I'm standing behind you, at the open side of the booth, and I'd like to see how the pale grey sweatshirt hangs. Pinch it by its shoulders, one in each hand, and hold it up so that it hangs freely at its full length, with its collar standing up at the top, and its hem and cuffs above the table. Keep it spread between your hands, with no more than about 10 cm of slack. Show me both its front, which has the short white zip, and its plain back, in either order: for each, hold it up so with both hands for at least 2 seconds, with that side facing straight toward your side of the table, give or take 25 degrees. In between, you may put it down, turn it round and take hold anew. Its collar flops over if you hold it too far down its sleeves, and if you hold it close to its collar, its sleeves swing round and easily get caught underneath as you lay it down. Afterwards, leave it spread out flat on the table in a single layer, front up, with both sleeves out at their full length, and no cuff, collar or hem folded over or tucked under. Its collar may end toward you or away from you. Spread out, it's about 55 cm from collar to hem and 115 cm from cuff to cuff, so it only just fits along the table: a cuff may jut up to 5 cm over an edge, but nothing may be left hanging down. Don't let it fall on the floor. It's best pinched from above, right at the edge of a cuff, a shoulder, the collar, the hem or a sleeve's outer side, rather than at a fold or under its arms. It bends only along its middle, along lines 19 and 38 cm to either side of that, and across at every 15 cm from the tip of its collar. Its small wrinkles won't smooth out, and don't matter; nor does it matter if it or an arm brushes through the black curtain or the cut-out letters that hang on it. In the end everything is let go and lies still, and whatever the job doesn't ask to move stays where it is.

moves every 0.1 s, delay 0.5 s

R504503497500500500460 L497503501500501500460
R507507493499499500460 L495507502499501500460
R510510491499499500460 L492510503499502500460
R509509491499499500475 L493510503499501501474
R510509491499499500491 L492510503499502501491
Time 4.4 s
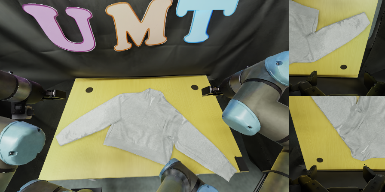C553 R573621345499588548400502495088 L402622338498588547400500495088

R510509491 L493510503
R510510491 L492510504499502500500
R509510491499499499500 L493510503499502500500
R509510491 L493510503
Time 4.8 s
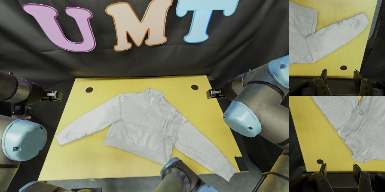C553 R575623342499588547400502494050 L401625339498589546400500496050

R510510491498499499500 L493511503498502501500
R511510491 L493510503
R509509492 L493509503498502501500
R509509491499499500500 L493509503
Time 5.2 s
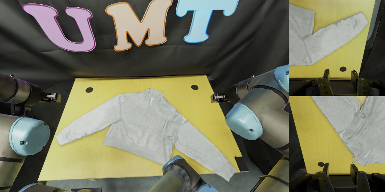C553 R579627339499589546400502493044 L398628340499589545400500498044

R508509491 L493510503499502500500
R510510491498498500500 L493511503499502500500
R509511492 L493511503498503500500
R510511491498498500500 L493511503498503501500
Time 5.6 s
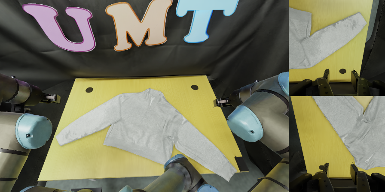C553 R582630337499590544400503492044 L396631341499590544400499500044

R510511491 L492511503498503501500
R510510491498499500500 L493511503
R509509492 L493510503499502500500
R508510492498499499500 L494510503499502500500
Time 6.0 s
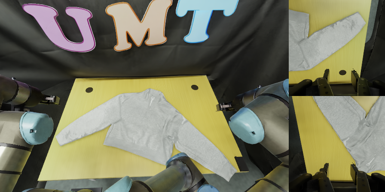C553 R586634333499590543400503491044 L393635342500590543400499502044

R509511492 L493510503498503501500
R509511491498498499500 L493511503498502501500
R510510491 L493511503498503501500
R509511491498498500500 L493511503
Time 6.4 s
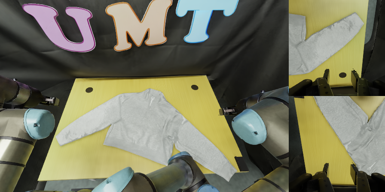C553 R590637330498591541401503489044 L390639343500591541400498505044

R510512492 L493511503498503500500
R509511491498498500500 L493511503498502500500
R509510492 L493510502498503501500
R508510492498498500500 L494510503
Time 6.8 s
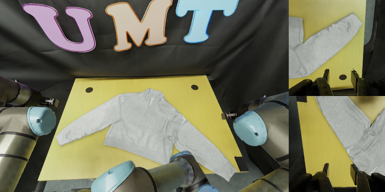C553 R593641327498592539401503488044 L388642344501592539400497508044

R509511492 L493511502499503501500
R509512492498498500500 L493512503498503500500
R510512492498499499500 L493512502498504500500
R509512492497498499500 L493512503498503501500
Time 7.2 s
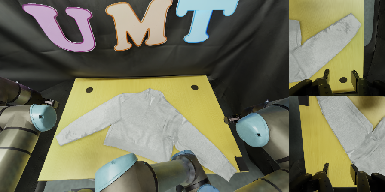C553 R596645324498593537401503486044 L385646344502593537401497512044

R509512491 L493511503498503501500
R509512492498498500500 L493512503498503501500
R509511493 L494511503498503500500
R509511493498498500500 L494510503499503501500
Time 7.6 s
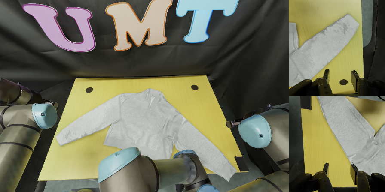C553 R599649322497593535401503484044 L383650345502594535401497515044

R509512492498498500500 L494511502498503501500
R509512492497498499500 L493511502498503501500
R509512492497498499500 L493513502498503501500
R508512492497498499500 L494512503498503501500
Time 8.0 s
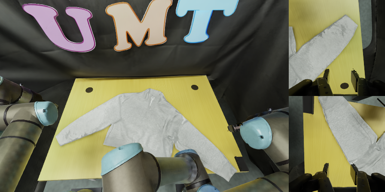C553 R603653319497594533402503482044 L380654346503595533402496519044

R509513492 L494512503498504501500
R509513492498499500500 L493513503497504501500
R508512493498499500500 L493511503498503500500
R507512493498498500500 L494511503498503500500
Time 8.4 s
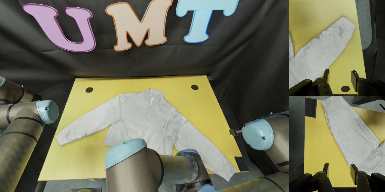C553 R606657316497595530402504479044 L378658347503595530403496523044

R508512493498498499500 L494511502498503501500
R509513493498498500500 L494512503498504501500
R508513493497498500500 L494512503498504501500
R508514493497498500500 L494513502498504501500
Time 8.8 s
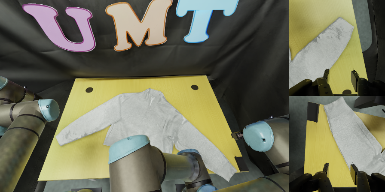C553 R609662314497596528403504478044 L376663347503596527404496527044

R508514492497498499500 L494513502498504501500
R508514493498498499500 L494513502498504501500
R507512493498498500500 L494513502498503501500
R507512494498498500500 L495512502498503501500
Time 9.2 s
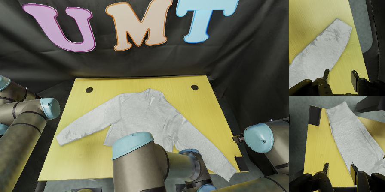C553 R611666311497597525403503475044 L374667348504597525405496531044

R507513494497498500500 L494513502497503501500
R507514494497498499500 L495514502497504501500
R507514494497498499500 L495514502497504501500
R506514494498498499500 L495514502498504501500
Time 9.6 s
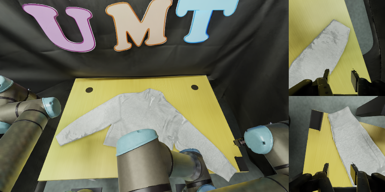C553 R614671309497598522404503473044 L372671349504597522407496536044

R507515493498498500500 L494515502498504501500
R507515493497498500500 L494514502498504501500
R506513494497498500500 L495513501497504501500
R505513495497498499500 L495514501497504501500
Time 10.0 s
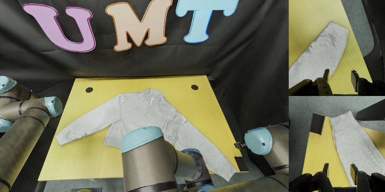C553 R617675307497598519405503470044 L370676349504598519408496540044

R505514495498497499500 L496514502498504501500
R506516495498497500500 L495515502498504501500
R505516495498498500500 L496515501497504501500
R505516495497498500500 L495516501497504501500
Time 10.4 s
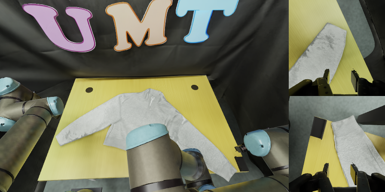C553 R619680304497599515405503468044 L368681350503599516411496545044

R505515495497498499500 L496515502498504501500
R505515495497497500500 L495515502498504501500
R505514496498498499500 L496514501497503501500
R504515496497498500500 L496515501497503501500
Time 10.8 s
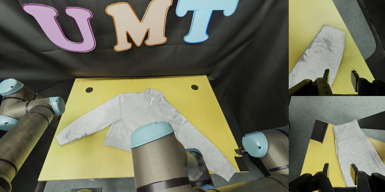C553 R621685303498599513406503465044 L367685350503599513413496549044

R503515497 L497515501498503501500
R503516497497498500500 L498516501498504501500
R503515498 L498515501498504501500
R503514498498498499500 L498514501498504501500
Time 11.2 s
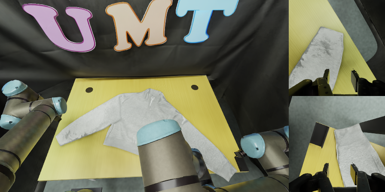C553 R623691301498600509407502462044 L366691351503600509415497553044

R502513498498498500500 L498513501498503500500
R502512497 L499512500498503500500
R501511498498499500500 L499511501
R501509498 L498509501499502501500
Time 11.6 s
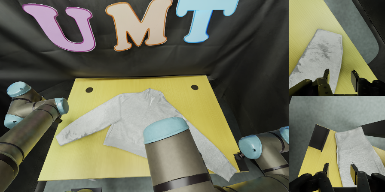C553 R624696300499600506408501460044 L365696351502600506418498557044

R501508499499499499500 L498509501
R502507499 L499507500499502501500
R501506499499499500500 L500507500
R501506499 L500506500499502500500
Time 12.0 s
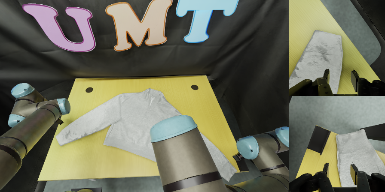C553 R625701299499600504409500458044 L364701351502600504420499560044

R500506499499499500500 L500507500
R501506499 L500506500
R500505499 L500505500499501500500
R500504500499499500500 L499505500
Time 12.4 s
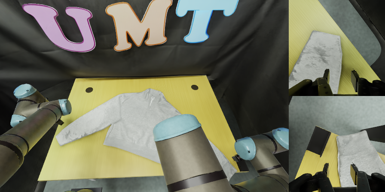C553 R625704299500600503410501457044 L364704351501600503421499561044

R500504500 L499504500
R500504500 L499504501
R501503500 L500503500500501501500
R500503500 L500504500
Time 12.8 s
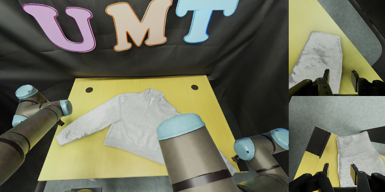C553 R626705299500600502410501457044 L364705351501600502422499562044

R501503500 L500503500
R500503499 L499503501
R500503499 L500503500499501500500
R500503499499500500500 L500504500
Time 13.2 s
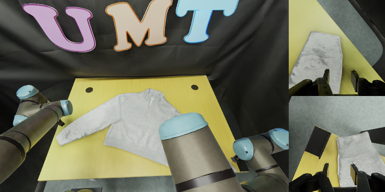C553 R625707299500600501410500456044 L363707351501600501422500563044

R501503500 L500503500
R501503500 L499503500
R501502500 L500503500
R500503500 L500504500
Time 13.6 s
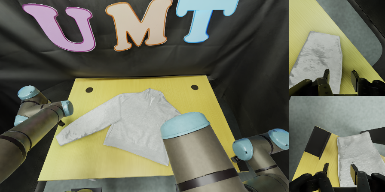C553 R626708299500600501410500456045 L363708351500600501423499564044

R500502500 L500503500
hold
hold
hold
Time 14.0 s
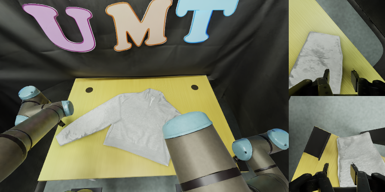C553 R626709298500600500410500456045 L363709351500600501423500564044

R500501500 L500502500499501500500
R500502500499499500500 L500502501
R500503500 L500503501
R500503500 L499502501
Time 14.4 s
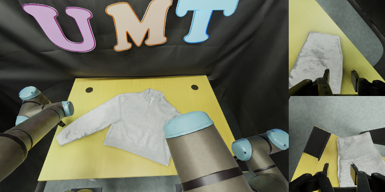C553 R626710298500600500410500456045 L363709351500600500423500564044

R500502500 L499503501
R500503500 L500503500
R500503499 L500503500
R500503499 L500502500
hold
R500502500 L500502501
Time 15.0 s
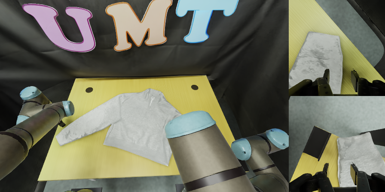C553 R626710299500600499411500455045 L363710351500600500424501565044

R500503500 L500503501
R500503500 L500503501
R500503500 L500503500
R500503500 L500503500
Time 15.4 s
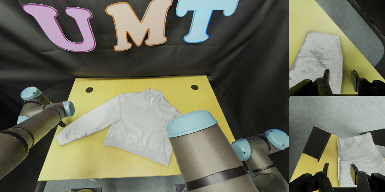C553 R626711298500600499411500455045 L363711352500600500424501565044

R499503500 L500503500
R499503500 L500503500
R500503500 L500503500
R500503500 L500502500
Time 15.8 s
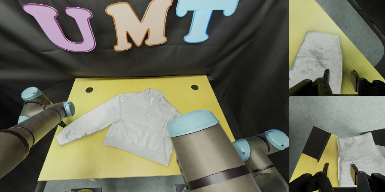C553 R626712298500600499411500455045 L363712352500600500424501565044

R500502500 L499502501
R500502500 L499502501
R500503500 L499503501
R500503500 L500502501
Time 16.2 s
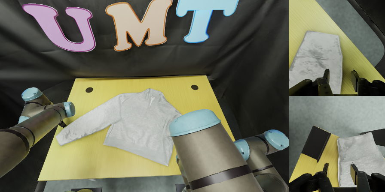C553 R626713298500600499411500455045 L363713352500600500424501565044

R499503500 L500503501
R500503500 L500503500
R500503499 L500503500
R500503499 L500503500
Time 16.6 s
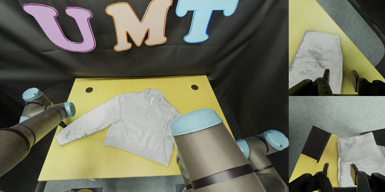C553 R626714298500600499411500455045 L363714352500600500424501565044

R499502499 L500502501
R500503500 L500503501
R500503500 L500502501
R500503500 L500503501
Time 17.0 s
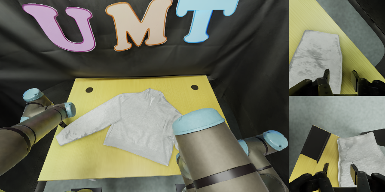C553 R626715298500600499411500455045 L363715352500600500424501565044

R499503500 L500503500
R500503500 L500503500
R500503500 L499503501
R500503500 L499503501
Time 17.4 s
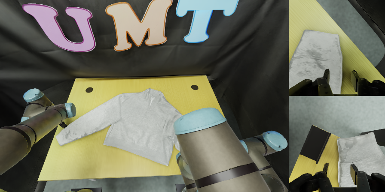C553 R626716298500600499411500455045 L363716352500600500424501565044

R500503500 L499503501
R500502500
R500502500 L500502500
R499502500 L500502500
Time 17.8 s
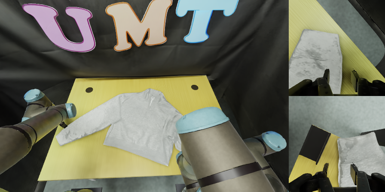C553 R626717298500600499411500455045 L363717352500600500424501565044

R499503500 L500503500
R500503500 L500503501
R500503500 L500503501
R500503499 L500503501
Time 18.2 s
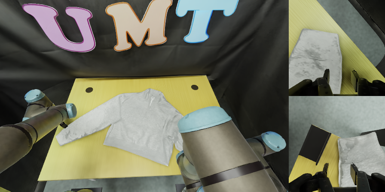C553 R626717298500600499411500455045 L363717353500600500424501565044

R499503499 L500503500
R500504499 L500503500
R500503500 L500502500
R500502500 L500502501
